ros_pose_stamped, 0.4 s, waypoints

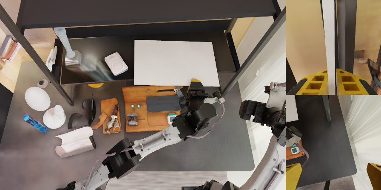R 259 -395 375, 53 -11 -84, -21 -98 -1, 90. L 424 -211 269, 100 1 -4, -4 6 -100, 5. Camera -3 -4 1089, 41 0 -91, -1 -100 0
right_pose: {position: {x: 0.2592, y: -0.3954, z: 0.3750}, orientation: {x: 0.953, y: -0.104, z: 0.282, w: 0.027}}
right_gripper: {position: 0.0901}
left_pose: {position: {x: 0.4240, y: -0.2105, z: 0.2691}, orientation: {x: -0.497, y: 0.522, z: -0.474, w: 0.506}}
left_gripper: {position: 0.0053}

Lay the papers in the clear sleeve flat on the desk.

right_pose: {position: {x: 0.2591, y: -0.3953, z: 0.3752}, orientation: {x: 0.953, y: -0.099, z: 0.286, w: 0.029}}
right_gripper: {position: 0.0911}
left_pose: {position: {x: 0.4197, y: -0.2030, z: 0.2928}, orientation: {x: -0.501, y: 0.506, z: -0.487, w: 0.506}}
left_gripper: {position: 0.0000}
